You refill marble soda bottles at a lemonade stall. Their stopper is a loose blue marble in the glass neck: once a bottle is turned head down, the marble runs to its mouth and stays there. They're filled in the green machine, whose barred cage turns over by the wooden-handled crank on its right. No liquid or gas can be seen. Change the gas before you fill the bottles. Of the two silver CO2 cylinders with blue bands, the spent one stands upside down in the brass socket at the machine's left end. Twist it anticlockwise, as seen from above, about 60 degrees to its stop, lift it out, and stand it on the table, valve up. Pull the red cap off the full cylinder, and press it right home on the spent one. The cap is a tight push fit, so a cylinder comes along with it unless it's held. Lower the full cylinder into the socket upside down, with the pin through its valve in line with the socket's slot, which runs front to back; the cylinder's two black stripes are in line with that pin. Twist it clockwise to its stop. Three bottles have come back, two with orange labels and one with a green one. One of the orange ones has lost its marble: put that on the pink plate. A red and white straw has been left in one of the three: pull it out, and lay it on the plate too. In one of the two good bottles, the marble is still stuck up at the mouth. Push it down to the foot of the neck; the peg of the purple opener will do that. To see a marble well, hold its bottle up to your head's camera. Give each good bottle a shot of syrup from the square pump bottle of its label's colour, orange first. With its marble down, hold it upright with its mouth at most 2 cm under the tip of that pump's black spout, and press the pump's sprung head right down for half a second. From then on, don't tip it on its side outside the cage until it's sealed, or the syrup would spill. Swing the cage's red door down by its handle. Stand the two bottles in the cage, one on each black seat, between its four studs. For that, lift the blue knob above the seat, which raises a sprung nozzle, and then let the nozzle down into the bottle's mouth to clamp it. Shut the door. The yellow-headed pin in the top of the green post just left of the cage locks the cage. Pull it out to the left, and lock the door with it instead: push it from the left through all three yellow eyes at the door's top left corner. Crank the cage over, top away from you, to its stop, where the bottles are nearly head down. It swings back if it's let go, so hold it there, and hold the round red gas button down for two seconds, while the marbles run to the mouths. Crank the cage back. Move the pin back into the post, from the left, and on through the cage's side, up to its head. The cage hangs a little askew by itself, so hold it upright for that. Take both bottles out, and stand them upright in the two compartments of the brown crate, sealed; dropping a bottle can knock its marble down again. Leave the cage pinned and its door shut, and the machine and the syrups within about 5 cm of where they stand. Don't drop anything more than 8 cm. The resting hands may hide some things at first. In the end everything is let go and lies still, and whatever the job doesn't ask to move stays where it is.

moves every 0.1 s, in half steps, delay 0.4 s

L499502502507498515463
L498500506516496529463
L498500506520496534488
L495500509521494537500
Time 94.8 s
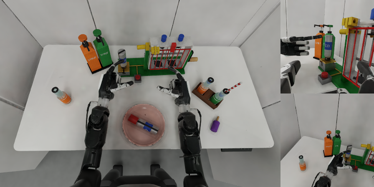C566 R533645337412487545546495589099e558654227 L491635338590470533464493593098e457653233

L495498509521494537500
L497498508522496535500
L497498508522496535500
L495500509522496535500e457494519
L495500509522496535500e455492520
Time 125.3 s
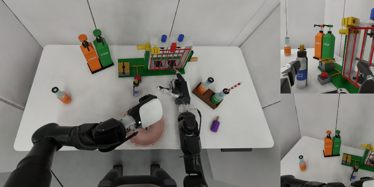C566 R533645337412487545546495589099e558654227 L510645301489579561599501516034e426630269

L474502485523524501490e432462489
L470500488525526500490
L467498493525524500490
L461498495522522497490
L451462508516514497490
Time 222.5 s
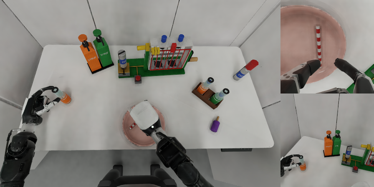C566 R503655295494594532433472569022e566653222 L413649318582501557443502582054e402640206

hold
hold
L502500501500500500460
L500500500500500500460
L500500500500500500474
L500500500500500500478
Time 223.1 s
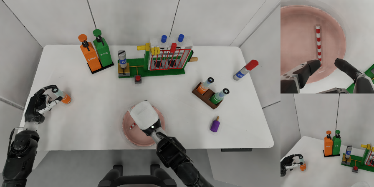C566 R503655295494594532433472569022e566653222 L414649319582501557443501582054e403640207

L500500500500500500478
L500500500500500500478
hold
hold
hold
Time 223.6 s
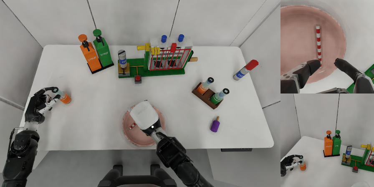C566 R503655295494594532433472569022e568653222 L414649319582501557443501582027e403640207

hold
R530500500503498497528 L500484500
R560500497507494492528 L500470500
R580498502508496488515 L503460499
R583498499510496489505 L522460493504508499490
R582496496512496489500 L541462485504514499490
R580500494511496487500 L553470480502518501490
R577502491509498486500 L563476477502520501490
R576500488508498488500 L570482475503522499490
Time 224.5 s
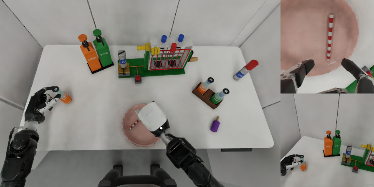C566 R514655294497593536428473564046e580650220 L417645319583502556444503583027e402640207

R575502485508498488500 L573486472503522499490e485488495
R554502491506498489500 L549488481502516501490e482486498
R553504488504498489500 L549486481502516501490
R560502487506498489500 L556484477504518501490
R571502484506498487500 L570484473504522499490
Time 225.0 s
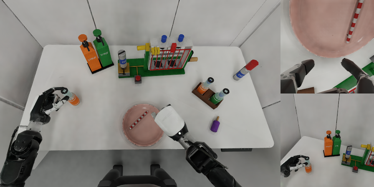C566 R532655292505590544424475560046e597642214 L432641314591501542458503591027e401638205

R553504488503498491500 L551488480503516499490
R553506488504498489500 L551488480501516498490e487490508
R560504487506498489500 L560484478502518501490e483488511
R574508483505498487500 L571482472504524499490
R555508487502500488500 L549482481504516499490
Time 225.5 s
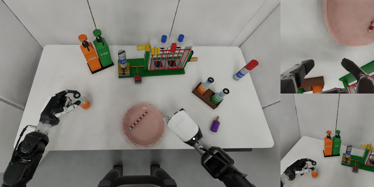C566 R544655290511587548421479557046e608634208 L443640309595501531469503595027e399637205

R557508488502500488500 L549484481503516499490
R561504487504498489500 L561484476503518499490
R577508486503500484500 L571482472504522499490e490494524
R556508490502502488500 L551484480503516499490e486488523
R556506492503500491500 L552484478503518499490
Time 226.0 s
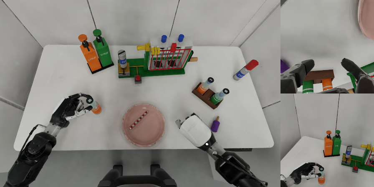C566 R556655286516585551418482554046e618623202 L456639304598501517483503598027e398636207

R562504492506498489500 L555482476504518499490
R580508489503500484500 L569480471504522499490
R556508490502502488500 L550484477503518499490e492494529
R555510494502500488500 L552484478503518497490e493494533
R561510494504498489500 L560484472503520497490
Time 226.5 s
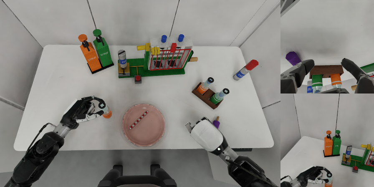C566 R569656284521581555415488551046e624611196 L471638298600502502498503600027e397636212

R578512495505500487500 L568482468503522497490
R556510496503502491500 L550484479503516499490
R547520505501500492500 L552482478503516497490e499496540
R545530517503498492500e505500516 L560484472503520497490e500494549
R553536524503500491500 L569484465503526499490
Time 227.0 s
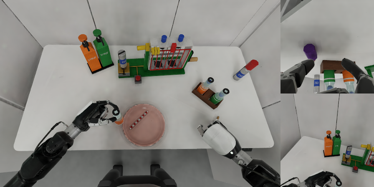C566 R582658282527577557413494550046e628603193 L483637291599501487513503599027e397636218

R536524519502500494500 L548484476503518499490
R517508512 L550484479503516497490
R502500505 L558488471503518497490e515500548
R499498504 L562488468501520496490e513496555
L551486473501518496490
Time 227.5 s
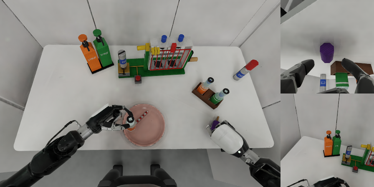C566 R594664284532575558413499550047e629600194 L496636285596502473527504596027e399637227

L529486489503510497490
L514502496
L507516498e495490515
L505520498e494490517
L504516495501504498490
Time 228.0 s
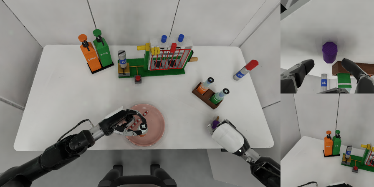C566 R595664285532574558413499550047e629601195 L508635279592502460540503592027e402637235

L500512500
L501510503
L503510499
L501510496e498496506
L504504495501502498490e497496509
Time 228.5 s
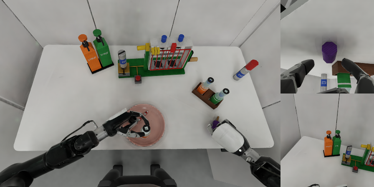C566 R595664285532574558413499549047e629601195 L510639278591501459541503591027e403637238

L501500496
L499494502
L499492502
L499492502
L499492502
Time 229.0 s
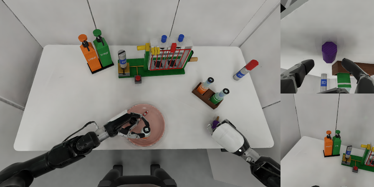C566 R595664285532574559413499549047e629601195 L510643277591501458542503591027e403637238

L499494502
hold
hold
hold
hold
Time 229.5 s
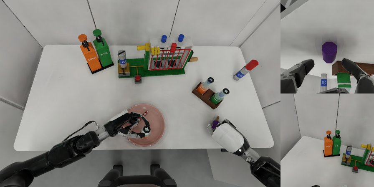C566 R595664285532574559413499549047e629601195 L511643277591501458542502591027e403637239

hold
L500506500
L500514500
L500518500
L499518496
L500518494
L502518494
L503518497
L504512495
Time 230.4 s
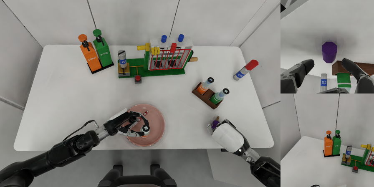C566 R595664285532574559413499549047e629601195 L510644279591501458542501591027e403637239

L504506495
L504504495
L504502495
L504502495
L504502495
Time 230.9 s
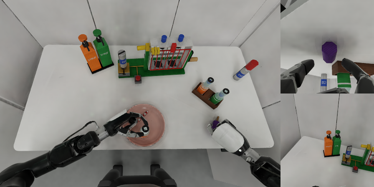C566 R595664285532574559413499549047e629601195 L510647279591502459541502591027e404637238

L501502496
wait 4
L500500500500500500532
L500500500500500500532
L500500500500500500521
L500504500499500502507
L500504500499500502505
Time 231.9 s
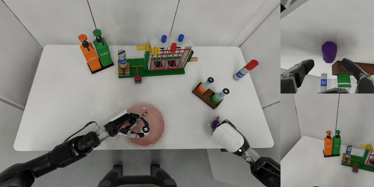C566 R595664285532574559413499549047e629601195 L510647278591501458542502591027e404638238

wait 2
L485502507
L470502515
L472502514
L471506516
L475500512
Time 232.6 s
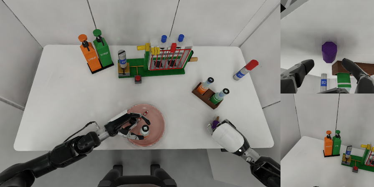C566 R595664285532574559413499549047e629601195 L510646278591501458542501591047e404637238

L476500515
L478502514
L480502510
L482500511
L482500511
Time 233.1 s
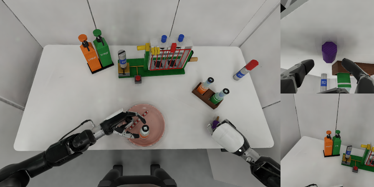C566 R595664285532574559413499549047e629601195 L505646280590500457543501590047e401635237

L482500511
L487500508
L492500506
L497500503
L497500503
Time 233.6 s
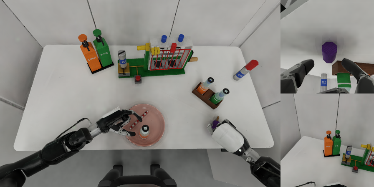C566 R595664285532574559413499549047e629601195 L501646282590501457543501590047e399633237

hold
hold
hold
hold
R504510508
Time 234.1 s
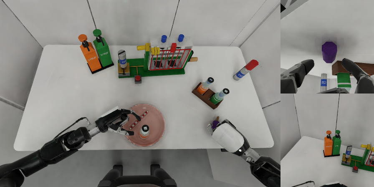C566 R595664285532574559413499549047e629601195 L500646282591501458542501591047e398633237

R507520515
R507522517
R504518514
R501512509
R502510507
R500512506
R502514507
R501514509
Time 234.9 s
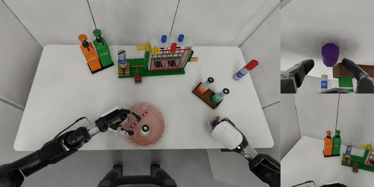C566 R597667288533574559413499550047e628604197 L500646282591501458542501591047e398633237

R500510506
R499506504
R498504499
R496502499
R497502497
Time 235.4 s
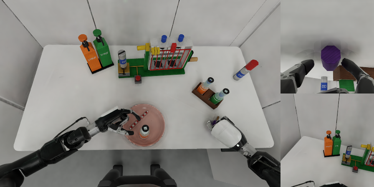C566 R598670290533574559413499550047e628606199 L500646282591501458542501591047e398633237

R497502497
hold
hold
hold
R498500499500500500460
R500500500500500500460
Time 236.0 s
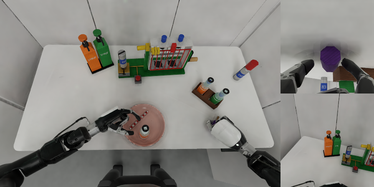C566 R598670290533574559413499550047e628606199 L500646282591501458542501591047e398633237

R500500500500500500475
R500500500500500500479
R500500500500500500479
R500500500500500500479
hold
